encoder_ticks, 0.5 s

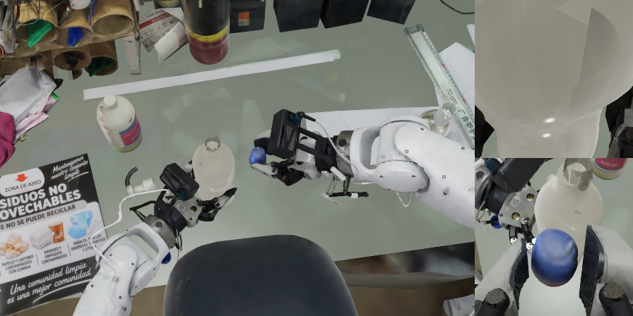R joints 19 -26 -17 -110 -2 -26 19, 443 -80 305, 29 85 -43, 95 -32 0, 34. L joints 73 -74 -59 -87 73 -21 -1, 487 -9 119, 64 -76 -10, -77 -64 0, 77. Camera 60 10 1230, 38 -6 -92, -14 -99 0
2266,1755,1860,799,2029,1754,2269,34,2875,1208,1382,1056,2877,1807,2036,77

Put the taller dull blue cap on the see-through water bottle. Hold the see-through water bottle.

2242,1765,1871,797,2010,1757,2184,0,2875,1208,1382,1056,2877,1807,2036,36
